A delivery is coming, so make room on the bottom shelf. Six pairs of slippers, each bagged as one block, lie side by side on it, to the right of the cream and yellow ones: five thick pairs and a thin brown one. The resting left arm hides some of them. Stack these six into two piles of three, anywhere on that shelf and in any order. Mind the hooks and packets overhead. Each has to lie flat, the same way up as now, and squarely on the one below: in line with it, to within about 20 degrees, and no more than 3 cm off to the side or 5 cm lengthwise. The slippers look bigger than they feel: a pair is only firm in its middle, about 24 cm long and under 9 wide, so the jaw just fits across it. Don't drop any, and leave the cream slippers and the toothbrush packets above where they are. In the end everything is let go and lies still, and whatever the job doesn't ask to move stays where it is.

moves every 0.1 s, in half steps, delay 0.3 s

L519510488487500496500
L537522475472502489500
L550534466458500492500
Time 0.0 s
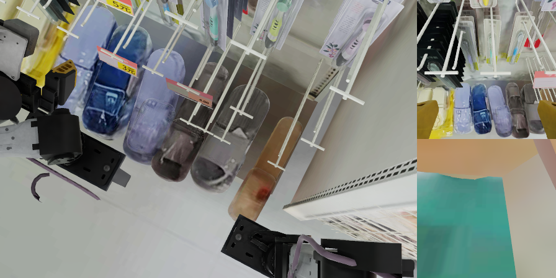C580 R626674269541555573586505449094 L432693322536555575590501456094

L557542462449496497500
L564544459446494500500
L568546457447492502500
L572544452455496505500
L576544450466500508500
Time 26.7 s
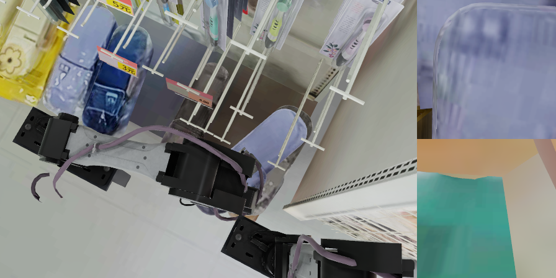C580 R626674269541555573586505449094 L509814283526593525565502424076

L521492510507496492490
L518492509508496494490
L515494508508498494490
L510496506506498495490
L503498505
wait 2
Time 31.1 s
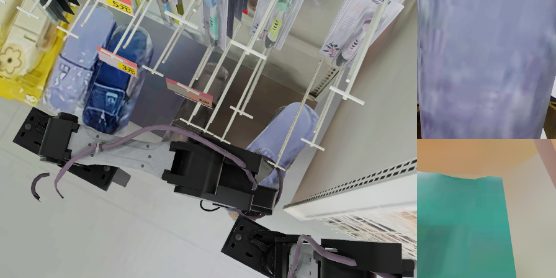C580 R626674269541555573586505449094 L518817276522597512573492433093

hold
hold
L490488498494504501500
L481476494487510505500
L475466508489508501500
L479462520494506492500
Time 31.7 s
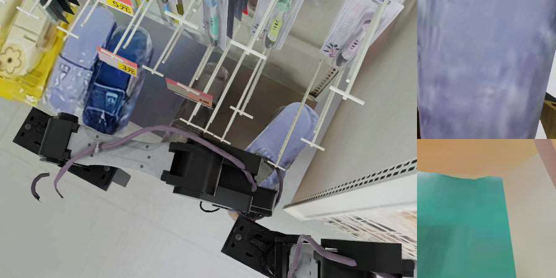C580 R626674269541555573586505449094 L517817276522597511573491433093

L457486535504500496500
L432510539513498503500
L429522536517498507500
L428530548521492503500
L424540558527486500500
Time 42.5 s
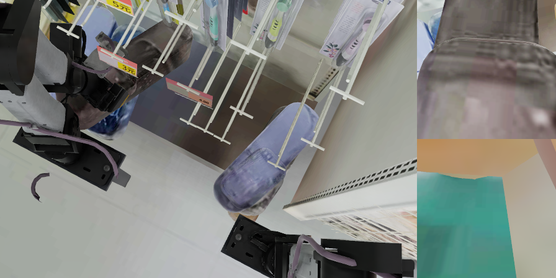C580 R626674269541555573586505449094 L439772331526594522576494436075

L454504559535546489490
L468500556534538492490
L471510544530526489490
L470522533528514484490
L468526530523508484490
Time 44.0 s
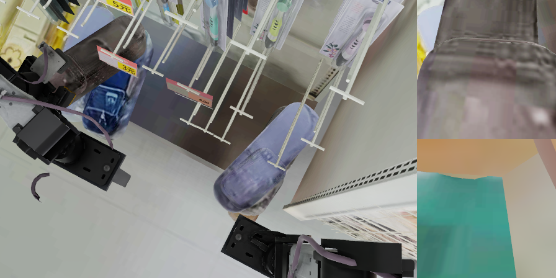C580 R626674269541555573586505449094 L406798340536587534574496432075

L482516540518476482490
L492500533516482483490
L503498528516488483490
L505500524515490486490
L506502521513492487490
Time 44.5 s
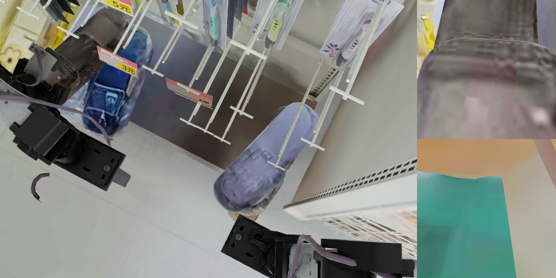C580 R626674269541555573586505449094 L400806344532585541582497443075

L506498521513492487490
L505496522514494488490
L503496523515494490490
L504496521515494490490
L504494521512494489490
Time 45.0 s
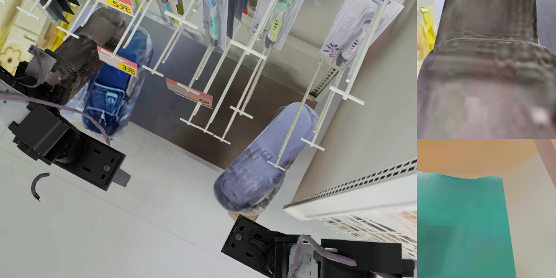C580 R626674269541555573586505449094 L399811344532585542584495447075

L505490520512494489490
L505484522513496491490
L506482521513496491490
L506480521513498491490
L506480521513498491490
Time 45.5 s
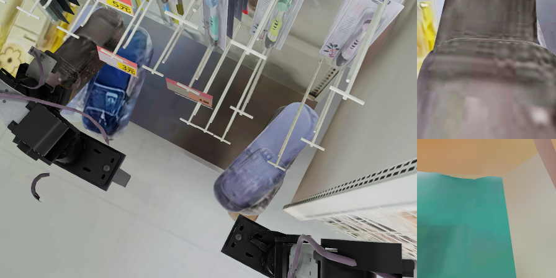C580 R626674269541555573586505449094 L399814344531585543585494448075

L508480521513498491490
L507482519513498491490
L505482518512498492490
L505486513511500495490
L500490509507500496490
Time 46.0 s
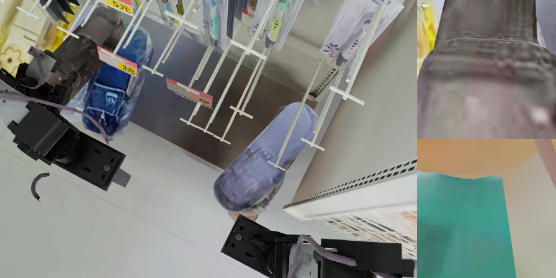C580 R626674269541555573586505449094 L399814345532584544586494449075

L496492506
L496496504
L496498502
L496498502
hold
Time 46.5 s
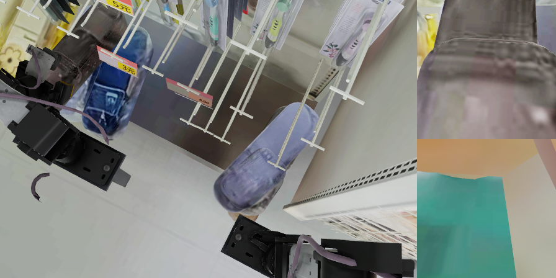C580 R626674269541555573586505449094 L400812347535581548586493450075

L496498502
L496498502
L496498502
L496498502
L496498502
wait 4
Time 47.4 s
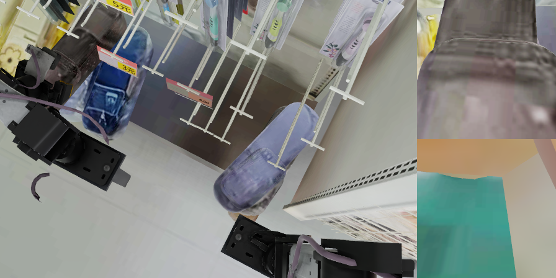C580 R626674269541555573586505449094 L400812347534580549586494450075

L488510513505490502490
L480518526513482504490
L481534530513472500490
L500554518508466489490
L525574501495470482490
L538584494488476481490
L539576494487488487490
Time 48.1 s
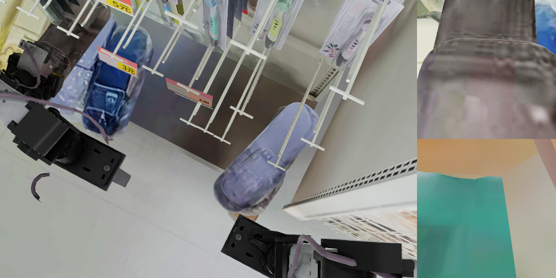C580 R626674269541555573586505449094 L392813354522577560590508457075

L538568494488494490490
L527556491491498496490
L520552490494498496490
L520548477487498497490
L523546466481496498490
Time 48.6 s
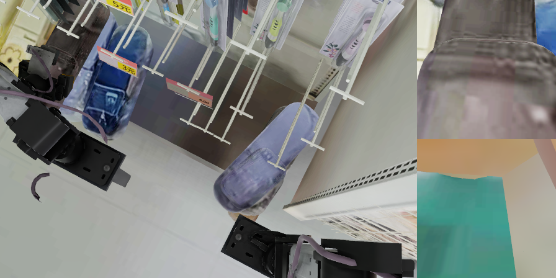C580 R626674269541555573586505449094 L395825355521577560594501467074

L524536468484498499521
L522530473488498499521
L522526478490498498513
L521528476488498499500
L520528474488498499500
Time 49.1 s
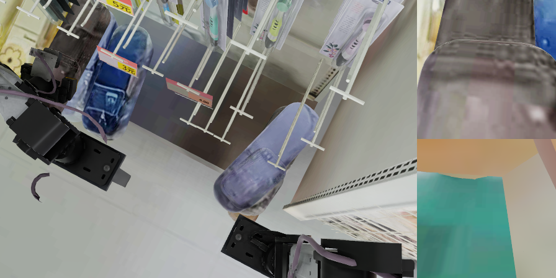C580 R626674269541555573586505449094 L395829354520579558595500468087

L520528474487500500500
L502514490491500505500
L480498510498498510500
L480480505499500507500
L480466497499502507500
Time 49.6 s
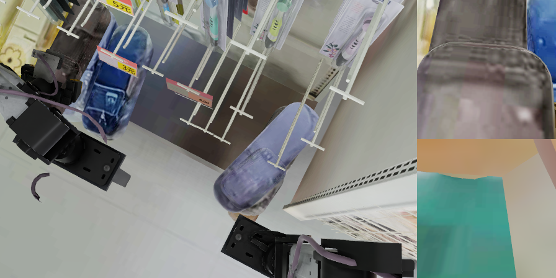C580 R626674269541555573586505449094 L397830353521579558595498468093

L479450493499502507500
L478442488499502507500
L468436489502500508500
L461432493503498510500
L471450497505500506500
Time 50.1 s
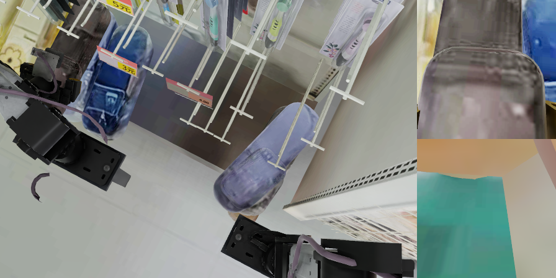C580 R626674269541555573586505449094 L397827352521580556594499467093

L487470497506502504500
L504488494504502498500
L512492492503502496500
L512494494504502496500
L512494492
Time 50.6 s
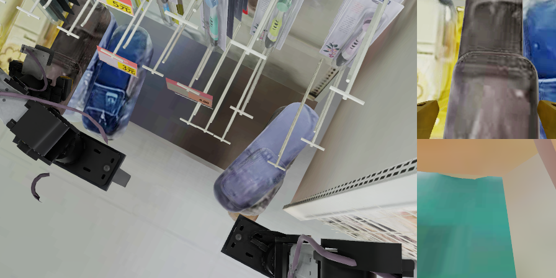C580 R626674269541555573586505449094 L393819351519580557595501468093

L512496492
L511498490
L508500489
L508500489
L508500489
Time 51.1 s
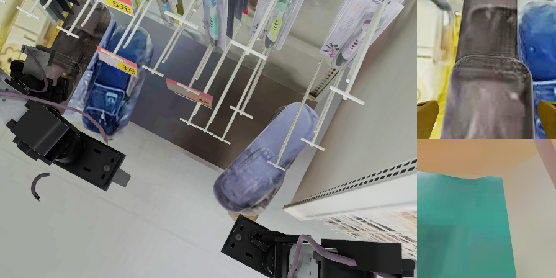C580 R626674269541555573586505449094 L394818352521578559594500467093

L506500490
L503500492
L502500495
hold
hold
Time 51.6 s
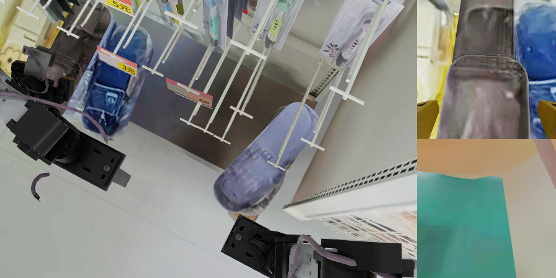C580 R626674269541555573586505449094 L395818351521578559594499467093

hold
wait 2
L504494500509506509500
L509486500516510519500
L535482485518514518500
L559480470514516515500
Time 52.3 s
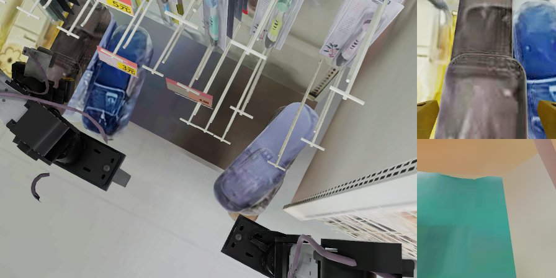C580 R626674269541555573586505449094 L395817351521578559594500466093

L575494458504512504500
L581508452494508496500
L580516450488504490500
L561514465489504492500
L554524466483498488500
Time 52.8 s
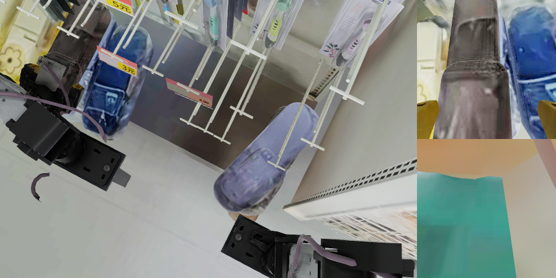C580 R626674269541555573586505449094 L402814346516573567591516462093

L553534467478494488500
L547536469478494488500
L538550469471488488500
L526564476469484491500
L515562486470484495500
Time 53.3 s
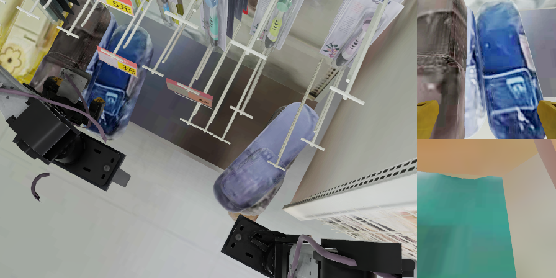C580 R626674269541555573586505449094 L417818338523576561590506458093

L506562495475488499500
L499560507481492503500
L498558510486494507500
L497550508486496507500
L495536507488494506500
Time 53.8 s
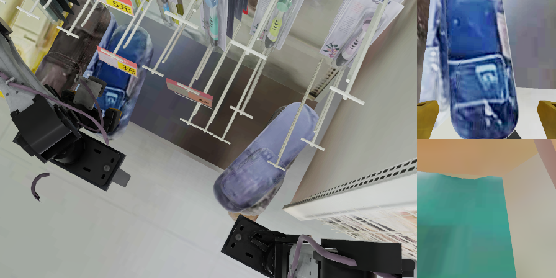C580 R626674269541555573586505449094 L424828333527583549592493461093

L489528514495496507500
L488526517499498507500
L492526515498498505500
L492526515500500504500
L492524515
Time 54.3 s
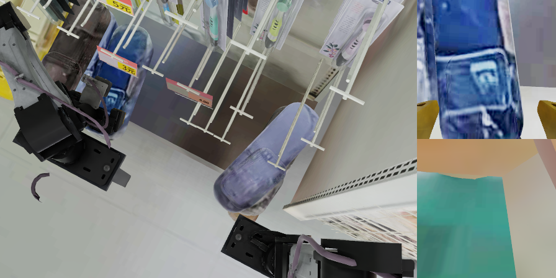C580 R626674269541555573586505449094 L426835334526586544592493461093

L492524515501502506500
L494520514501502506500
L495516512
L494510510
L492508511
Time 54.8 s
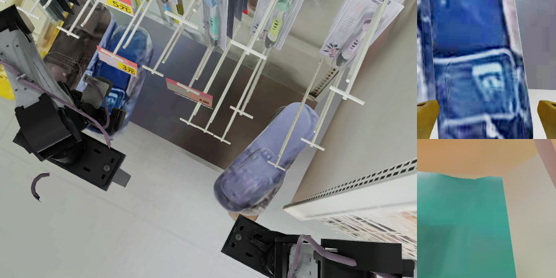C580 R626674269541555573586505449094 L425839335525586545591494460093

L492508511
L492508511
L493506508
L494504505
L496502504
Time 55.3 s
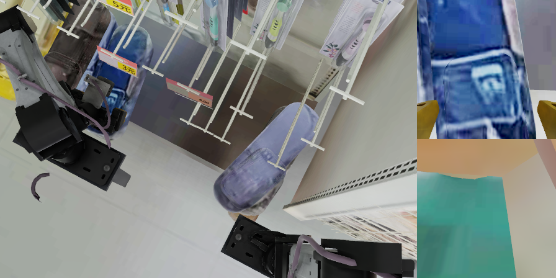C580 R626674269541555573586505449094 L425840336525586545591495459093

L497500504
L497498504
L499498503
L500498504
L500498504
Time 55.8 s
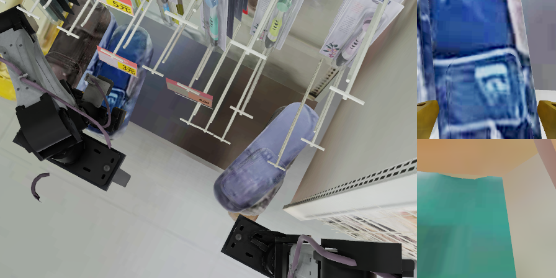C580 R626674269541555573586505449094 L425841336524587544591496459093

L497498504
L497498504
L497498504
L497498504
L498504505
L500510504
L500514504
L504518498
L506522490495502498500
L510524484494500496500
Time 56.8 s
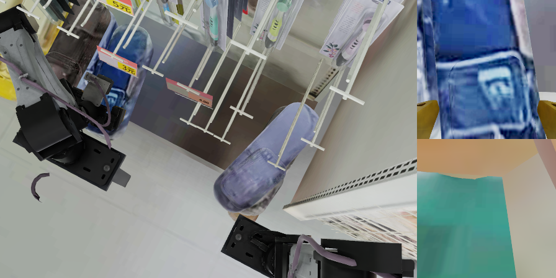C580 R626674269541555573586505449094 L424841338523586545591497459093

L512526483495500498500
L512528480
L512530480494500496500
L512532480494500496500
L511536481495500498500
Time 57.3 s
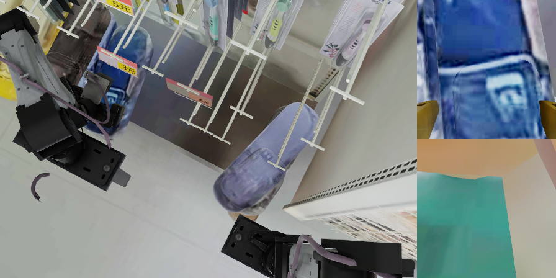C580 R626674269541555573586505449094 L423844340523586546591498459093

L511540477493500499500
L512542478494502501500
L509542482
L507538483495502503473
L503536480494502505473
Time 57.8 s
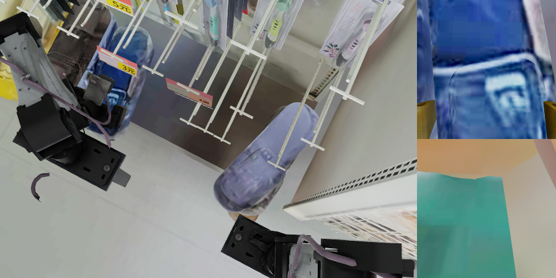C580 R626674269541555573586505449094 L424848340525585546591496459093

L489534483494500514486
L481538476488500522500
L483536471488500520500
L485534470488500520500
L483532471488500520500
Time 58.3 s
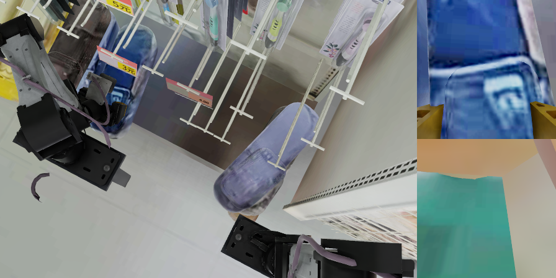C580 R626674269541555573586505449094 L428848341532581549590490458069

L479500504502506521500
L475468535518512522500
L480456517519518520500
L488446495517520512500
L504446464508520503500
L519444448504522496500
L519436454503524492460
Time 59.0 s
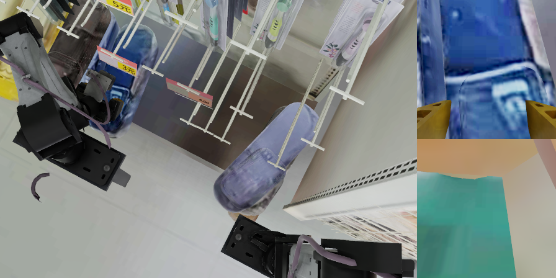C580 R626674269541555573586505449094 L425845344528581552589499454067

L515428463504524491460
L505422479510522493460
L502422486510522493473
L499422489509518491488
L491420496512516492500
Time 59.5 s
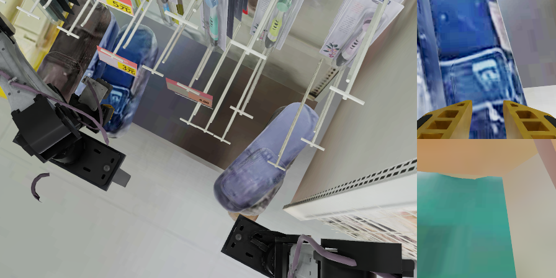C580 R626674269541555573586505449094 L426834335536581546584493447021

L490424498512512492500
L493428499512512492500
L500424496507510487500
L503418492502508486500
L479410508504502494500
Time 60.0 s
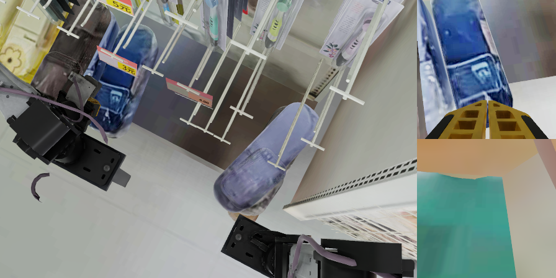C580 R626674269541555573586505449094 L423820332544579543580487441000

L455404523504498504500
L452422524504496512500
L461442515503496514500
L486472498496498506500
L503486487496498500500
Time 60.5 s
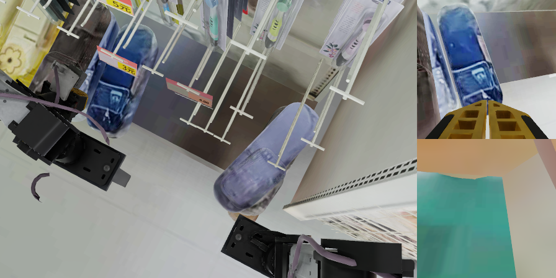C580 R626674269541555573586505449094 L419803334549577541578482440000

L505496488
L506496490
L504496491
L505494493
L504496494
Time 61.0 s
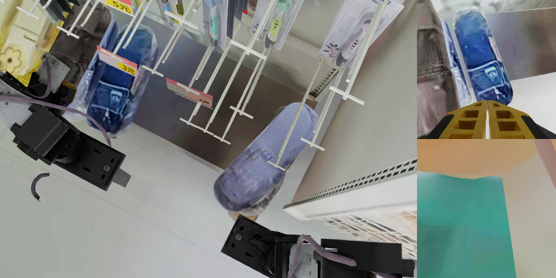C580 R626674269541555573586505449094 L414798336545579541579487440000

L501496497
hold
hold
hold
hold
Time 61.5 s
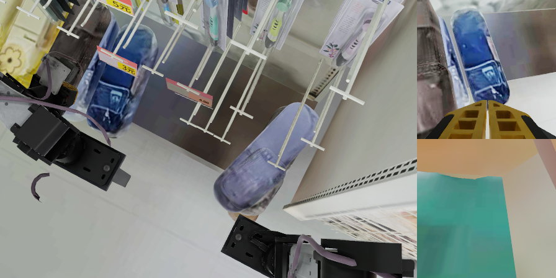C580 R626674269541555573586505449094 L415798335545579541579485441000

hold
L505524502501494497540
L508546503502488495540
L517572498500482491540
L519586497500478491540
L515570499500480491540
L530566489495482487526
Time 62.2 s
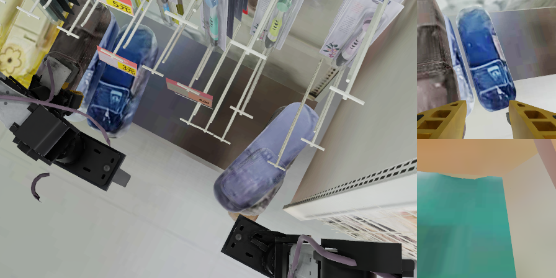C580 R626674269541555573586505449094 L414802335542580544581489442044

L539568485495482489511
L539558485493486490500
L539556485489484492500
L524560495491484500500
L531578486483482502500
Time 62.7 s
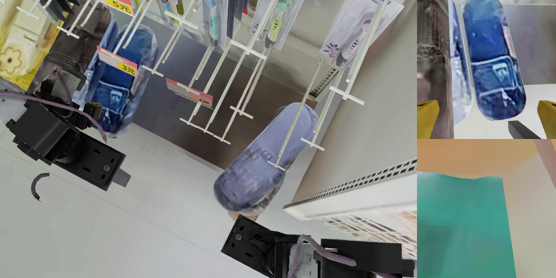C580 R626674269541555573586505449094 L417816334535579550588491453093

L541588475475482499500
L537572475476486497500
L529570478479490497500
L524566486485496501500
L527566486486500503500
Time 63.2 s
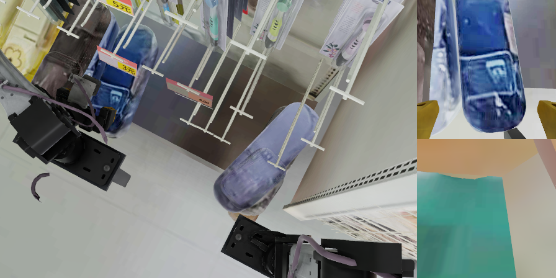C580 R626674269541555573586505449094 L422828333530582548591491459093

L527556482487500502500
L513544495493500504500
L504534503
L499528507499500503500
L502526504499502503500
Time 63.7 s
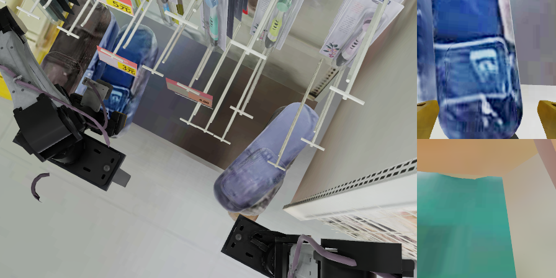C580 R626674269541555573586505449094 L427838332529586542591489460093

L506526499
L509526495498504501500
L509526495
L510524493498504501500
L512520489
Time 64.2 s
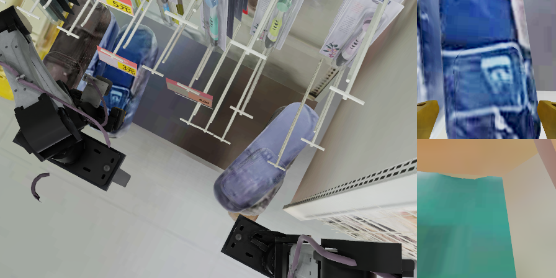C580 R626674269541555573586505449094 L425841336527585544591492459093

L512516485
L514514484
L512514485
L512514485
L508512489
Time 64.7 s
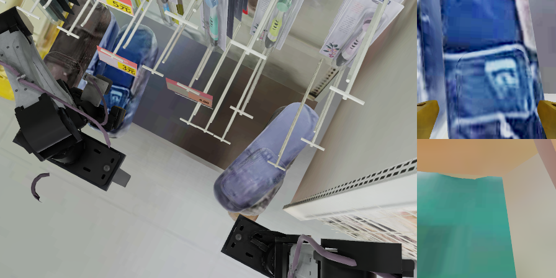C580 R626674269541555573586505449094 L424842338527585545591494459093

L504508496
L502504499
hold
hold
hold
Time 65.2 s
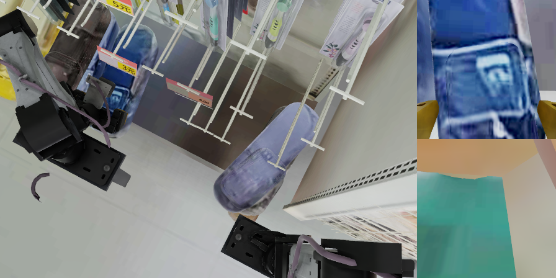C580 R626674269541555573586505449094 L426844336527586544590493457093

hold
L500502500
L503506501
L503508501500502500500
L504508500
L501508502503502501500
L502508499
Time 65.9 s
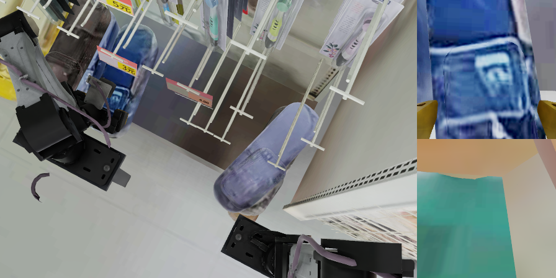C580 R626674269541555573586505449094 L426845336527586543590493457093

L502510499
L501508502
L500508504503502501500
L502508504
L502510504503504501500
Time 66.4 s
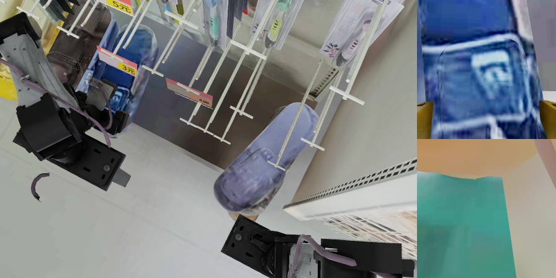C580 R626674269541555573586505449094 L427847336527586544590493457093

L504512503
L503508501
L502504499
hold
hold
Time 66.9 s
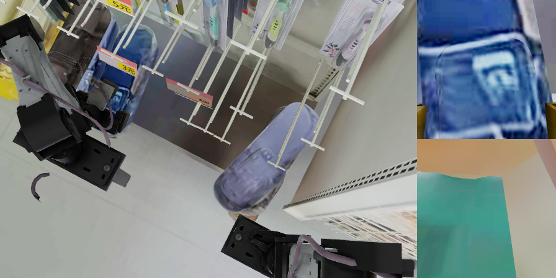C580 R626674269541555573586505449094 L427849337527585545590495456093

L502506499
L503512501
L501518502497500499500
L503520501
L501518502496500497500
L501518502
